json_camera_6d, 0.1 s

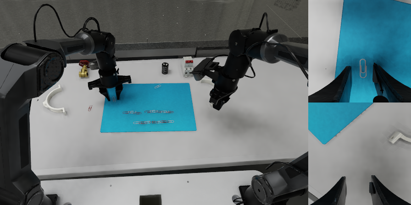R 202 1 648, 1 67 74, 63 -58 52, 26. L -151 -24 771, 1 65 76, 97 -18 15, 27. Camera 596, 0 -64 -76
{"right": {"position": [0.202, 0.001, 0.648], "rotation": [-0.779, -0.463, 0.423, 0.627, -0.583, 0.517], "gripper": 0.026}, "left": {"position": [-0.151, -0.024, 0.771], "rotation": [-0.231, -0.740, 0.632, 0.973, -0.180, 0.146], "gripper": 0.027}}

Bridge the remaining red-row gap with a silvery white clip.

{"right": {"position": [0.202, 0.002, 0.648], "rotation": [-0.779, -0.462, 0.423, 0.627, -0.582, 0.518], "gripper": 0.027}, "left": {"position": [-0.151, -0.013, 0.781], "rotation": [-0.232, -0.737, 0.634, 0.973, -0.180, 0.146], "gripper": 0.027}}
